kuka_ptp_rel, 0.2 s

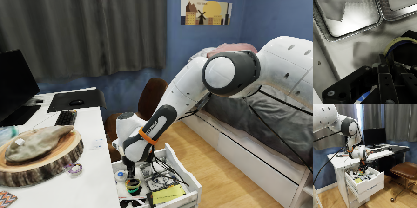R joints 12 67 19 -80 -31 144 -24, 605 323 -123, 0 0 -100, -94 34 -1, 5. Camera 1 466 531, 83 -38 -40, -43 -90 -2

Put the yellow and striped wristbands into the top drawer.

GRIP(25.1)
